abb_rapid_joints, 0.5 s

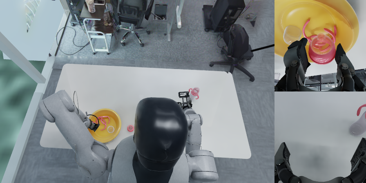R joints -90 -80 93 -126 -77 -4 63, 454 -246 170, 80 12 -59, 14 -99 -1, 121. L joints -55 -60 115 -128 162 1 -13, 251 377 111, 19 -12 -97, 53 85 0, 49. Camera -40 56 1288, 44 2 -90, 5 -100 1
T_ROB_R: MoveAbsJ [-90.1,-80.1,93.5,-125.5,-76.7,-3.8,62.9], vmax, fine, tool0;
T_ROB_R: g_MoveTo 120.6;
T_ROB_L: MoveAbsJ [-55.0,-60.1,115.2,-127.9,161.5,1.0,-13.0], vmax, fine, tool0;
T_ROB_L: g_MoveTo 49.3;

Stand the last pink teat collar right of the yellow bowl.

T_ROB_L: MoveAbsJ [-55.2,-63.4,106.4,-124.9,143.7,8.3,1.6], vmax, fine, tool0;
T_ROB_L: g_MoveTo 7.7;
